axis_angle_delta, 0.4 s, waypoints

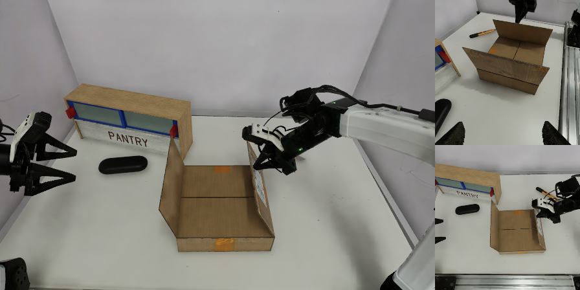R 298 -123 175, 5 67 -74, -100 8 0, 0. L 189 284 276, 32 -85 -42, -94 -35 1, 74. Camera -183 -18 678, 74 0 -67, 2 -100 2

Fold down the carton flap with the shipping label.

right position: 1.0 4.1 -4.3; rotation: -0.15 -0.61 -0.77 2.0
left position: 0.0 0.0 0.0; rotation: -0.23 0.95 0.19 0.1; gripper: 7.5
